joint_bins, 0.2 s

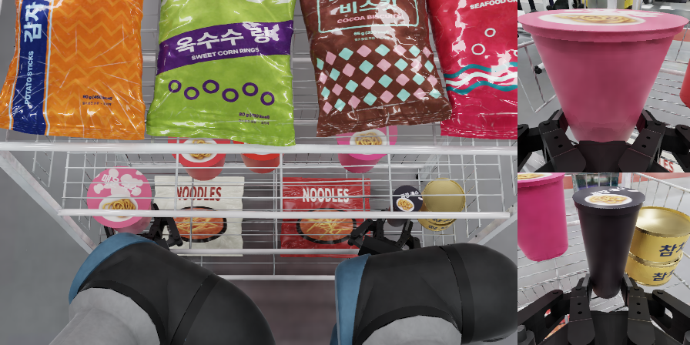R joints -173 35 62 -245 -117 16, 531 -166 -503, 80 -36 -47, -41 -91 1, 33. L joints -208 41 59 -247 -44 -25, 550 311 -507, 86 36 -37, 39 -92 0, 73. Camera 206 85 770, 32 -1 -95, -2 -100 0

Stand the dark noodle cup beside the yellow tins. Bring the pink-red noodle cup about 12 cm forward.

128 128 128 128 128 128 64 128 128 128 128 128 128 192
